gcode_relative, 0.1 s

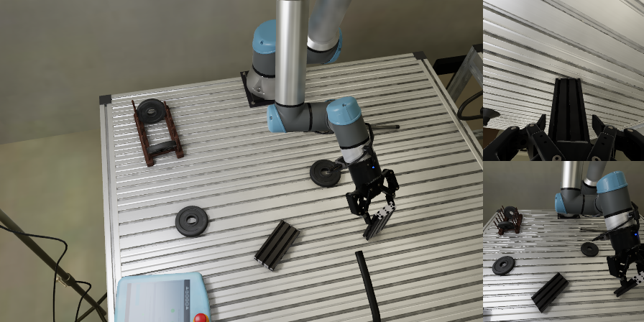R 588 143 98, 66 25 -71, -36 93 0, 80. Camera 997 -316 1126, -53 12 -84, 22 98 0

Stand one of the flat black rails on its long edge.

G91 G1 X0.7 Y0.3 Z-0.7 A0.0 B0.1 C-4.2 S80.4
